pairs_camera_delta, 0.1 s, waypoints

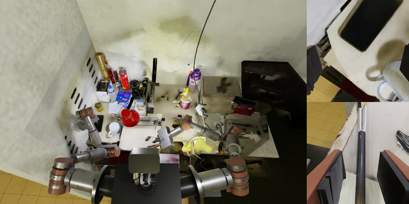R 12 307 1285, -72 52 46, -22 -80 56, 28. L -480 178 1387, -2 34 94, 78 -59 23, 72. Camera 1373, -2 -57 -82

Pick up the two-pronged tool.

R: position x=+0 y=+1 z=+1 rotation rx=+0.0 ry=+0.3 rz=+0.1 grip=+1 | L: position x=+0 y=+0 z=+0 rotation rx=+0.1 ry=+0.0 rz=+0.0
